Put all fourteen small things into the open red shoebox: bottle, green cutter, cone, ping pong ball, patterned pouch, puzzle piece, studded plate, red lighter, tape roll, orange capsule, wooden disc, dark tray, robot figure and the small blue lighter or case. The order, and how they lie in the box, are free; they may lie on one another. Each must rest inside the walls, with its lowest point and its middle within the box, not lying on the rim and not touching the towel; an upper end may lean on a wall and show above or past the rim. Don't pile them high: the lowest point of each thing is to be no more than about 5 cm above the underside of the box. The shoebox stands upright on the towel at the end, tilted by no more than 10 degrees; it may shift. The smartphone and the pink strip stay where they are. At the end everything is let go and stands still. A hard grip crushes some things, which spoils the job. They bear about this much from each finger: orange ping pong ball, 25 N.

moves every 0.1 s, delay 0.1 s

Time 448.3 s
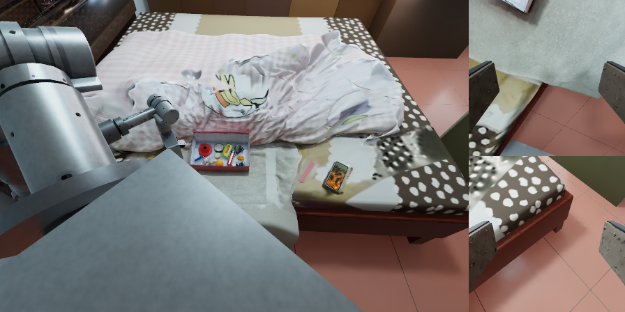C553 R696661304548568555575501434078e603622191 L437686386499600500548500412079e380606315 E542553

done
